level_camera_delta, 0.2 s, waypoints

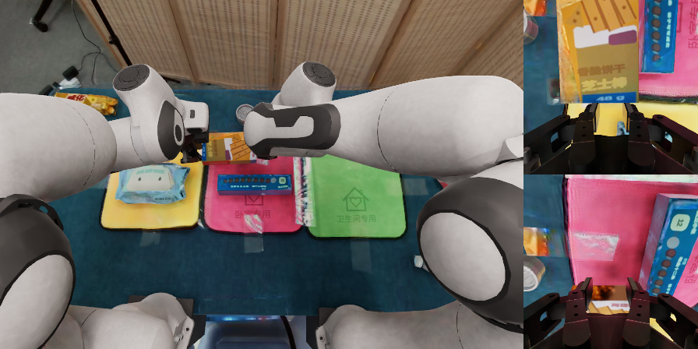R -1 778 369, -34 94 -2, 4 0 -100, 40. L -176 770 352, 17 99 1, 4 0 -100, 28. Camera 880, 0 94 34, 100 0 0

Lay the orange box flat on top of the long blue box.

R531495450500503501500 L543497454500503499500
